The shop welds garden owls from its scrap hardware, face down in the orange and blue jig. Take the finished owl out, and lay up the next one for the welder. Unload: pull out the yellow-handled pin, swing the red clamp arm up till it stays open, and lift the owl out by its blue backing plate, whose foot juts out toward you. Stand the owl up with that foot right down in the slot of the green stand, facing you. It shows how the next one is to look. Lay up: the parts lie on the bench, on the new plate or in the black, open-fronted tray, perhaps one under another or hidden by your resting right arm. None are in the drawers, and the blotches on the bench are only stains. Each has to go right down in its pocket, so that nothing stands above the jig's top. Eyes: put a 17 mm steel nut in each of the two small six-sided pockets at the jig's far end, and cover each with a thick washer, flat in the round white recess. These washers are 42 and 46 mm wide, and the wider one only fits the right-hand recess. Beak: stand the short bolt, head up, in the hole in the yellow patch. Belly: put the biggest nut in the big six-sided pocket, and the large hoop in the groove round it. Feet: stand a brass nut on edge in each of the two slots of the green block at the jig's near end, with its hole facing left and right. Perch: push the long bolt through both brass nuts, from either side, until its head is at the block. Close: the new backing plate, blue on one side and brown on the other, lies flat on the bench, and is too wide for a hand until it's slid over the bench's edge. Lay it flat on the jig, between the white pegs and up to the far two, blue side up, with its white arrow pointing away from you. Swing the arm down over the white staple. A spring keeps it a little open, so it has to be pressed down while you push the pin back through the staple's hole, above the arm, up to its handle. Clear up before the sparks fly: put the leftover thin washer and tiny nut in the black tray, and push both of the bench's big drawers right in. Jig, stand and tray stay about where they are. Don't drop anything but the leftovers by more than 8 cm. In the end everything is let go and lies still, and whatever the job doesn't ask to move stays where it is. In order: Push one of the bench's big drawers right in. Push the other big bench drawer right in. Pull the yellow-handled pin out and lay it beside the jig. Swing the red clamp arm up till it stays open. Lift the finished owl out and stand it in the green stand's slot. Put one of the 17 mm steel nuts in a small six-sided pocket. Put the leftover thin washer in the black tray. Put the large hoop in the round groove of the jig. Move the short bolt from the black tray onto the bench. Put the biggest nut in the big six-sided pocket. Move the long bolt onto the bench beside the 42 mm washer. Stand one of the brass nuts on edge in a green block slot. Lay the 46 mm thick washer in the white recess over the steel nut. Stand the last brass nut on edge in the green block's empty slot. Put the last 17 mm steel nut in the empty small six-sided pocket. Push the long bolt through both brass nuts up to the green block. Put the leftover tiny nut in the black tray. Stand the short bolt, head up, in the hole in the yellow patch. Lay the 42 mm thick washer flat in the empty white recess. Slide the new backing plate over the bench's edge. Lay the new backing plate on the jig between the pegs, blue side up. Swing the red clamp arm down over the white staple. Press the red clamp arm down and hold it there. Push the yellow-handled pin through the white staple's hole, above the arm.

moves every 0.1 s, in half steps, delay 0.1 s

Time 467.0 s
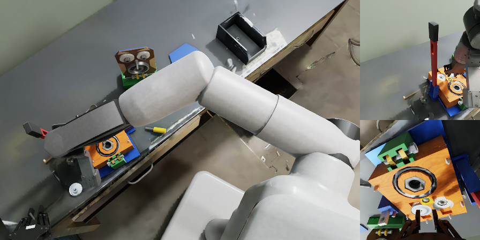C572 R434716312495594535400497494020e508623312 L411684253483550585598500519018e467637131

R512492446464524521500
R509494432456528524500
R501498429450532521500
R497506428446532516500
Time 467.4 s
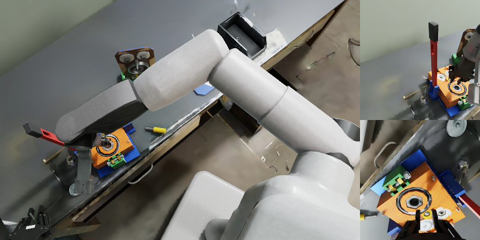C572 R435715298484598508403483517020e515625323 L411684253483550585598500519018e467637131

R481518429447534515500
R471526430449536511500
R457536430450538506500
R443542436455542505500
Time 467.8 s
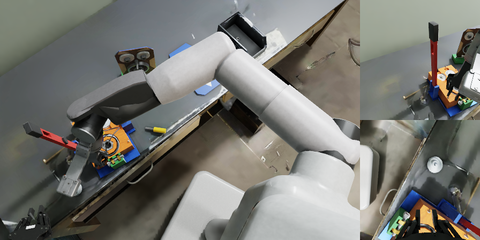C572 R429718284473594477412486546020e518637326 L411684253483550585598500519018e467637131

R441544446465538501500
R445542453473532498500
R457532467482522498500
R471524476487514498500
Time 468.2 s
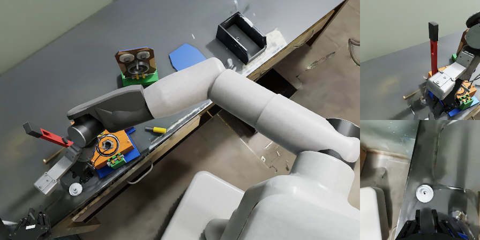C572 R418725274466588465425498566020e516648321 L411684253483550585598500519018e467637131

R485512490494508500500
R494506497
hold
hold
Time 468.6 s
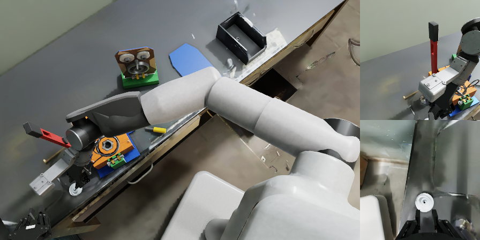C572 R416727273465587464428499569020e514651317 L411684253483550585598500519018e467637131

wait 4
R500500500500500500536
R500500500500500500536
R500500500500500500525
R500500500500500500507
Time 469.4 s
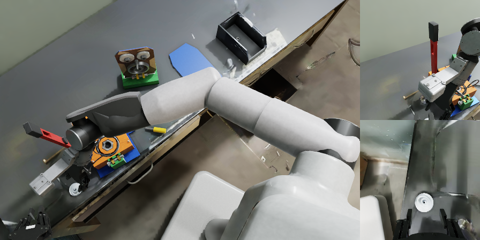C572 R416727273465587464428499569054e514651317 L411684253483550585598500519018e467637131

hold
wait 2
R493518493
R486536486
R490544481
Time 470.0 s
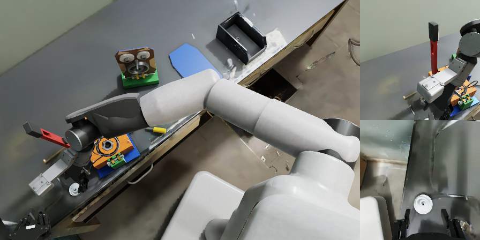C572 R414730272465586464428499569055e513652315 L411684253483550585598500519018e467637131

R492542483
R493536487
R494530489500502497500
R497516494
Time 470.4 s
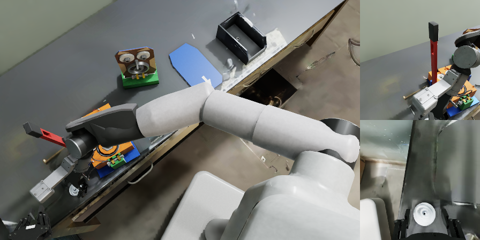C572 R412737269465587465428499570055e511655309 L411684253483550585598500519018e467637131

R501506496
hold
hold
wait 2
R501502501500500500460
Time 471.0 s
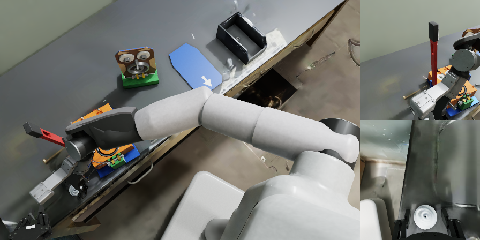C572 R412737269465587464428500570055e510656307 L411684253483550585598500519018e467637131

R501502501500500500460
R500500500500500500460
R500500500500500500461
R500500500500500500461
